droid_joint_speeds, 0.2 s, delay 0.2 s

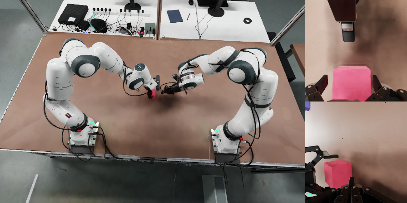R joints 31 26 17 -133 118 149 -69, 313 -49 45, -1 77 -64, 1 -64 -77, 0. L joints -39 28 -17 -131 -2 169 38, 309 34 30, -1 -25 -97, -100 -1 1, 90. Camera -315 26 1154, 44 0 -90, 5 -100 2

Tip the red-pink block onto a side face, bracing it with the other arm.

[0.06, 0.07, 0.03, 0.11, 0.05, 0.07, 0.02, 1.00, 0.32, -0.20, -0.20, -0.32, -0.04, 0.09, 0.15, 0.00]
